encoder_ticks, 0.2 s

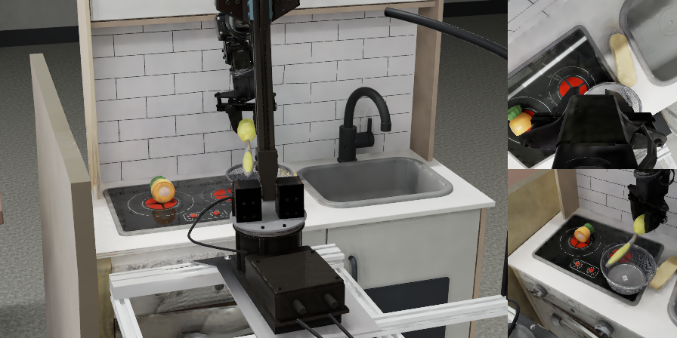R joints -10 5 17 -7 61 27, 312 -75 116, 7 -15 -99, -57 -82 8, 29. Camera -1036 367 577, 89 -30 -36, -32 -95 0
1929,2105,2246,1972,2748,2350,29

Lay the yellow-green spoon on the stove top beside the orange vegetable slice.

1980,2074,2256,1969,2804,2472,0
